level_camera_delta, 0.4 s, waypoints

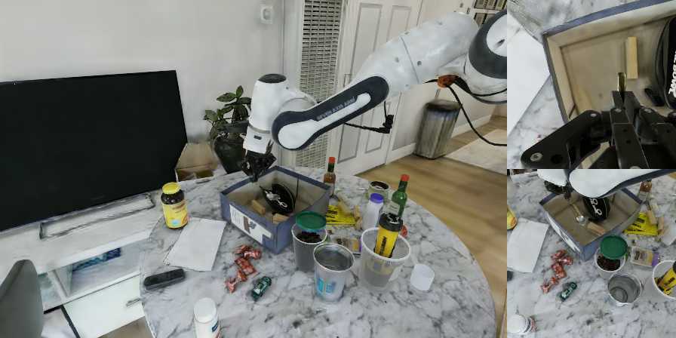R -6 412 760, -15 95 26, 88 1 48, 9. Camera 601, -1 45 90, 100 2 0

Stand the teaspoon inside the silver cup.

R571424411539510511491
